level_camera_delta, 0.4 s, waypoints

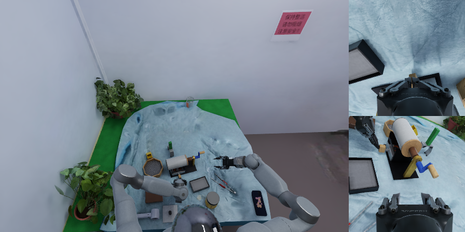R 274 1218 608, -69 65 32, 7 -38 92, 49. L 18 1308 520, 5 82 57, -100 0 9, 4. Camera 1345, -2 75 67, 100 2 0

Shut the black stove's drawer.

R446463572517472483497 L498499502501499500499
